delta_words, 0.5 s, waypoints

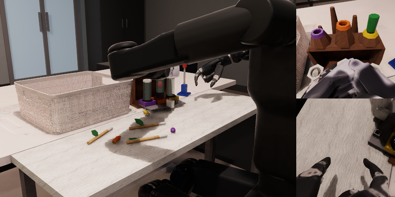R 232 276 1157, -28 74 -62, -91 0 42, 53, tips 6 85 172, 7 157 180, -12 101 122, -23 102 122, -37 101 124. L 47 234 1136, -49 52 70, 84 6 55, 28, tips 29 108 163, 31 160 168, 30 111 106, 50 114 101, 65 118 97. Camera 357, 0 28 96, 100 0 0

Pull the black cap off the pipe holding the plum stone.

R left 1 tipaway 0 open 5t500501500i500498500 L left 2 up 6 away 1 tipaway 1 ccw 1 close 28t500500500
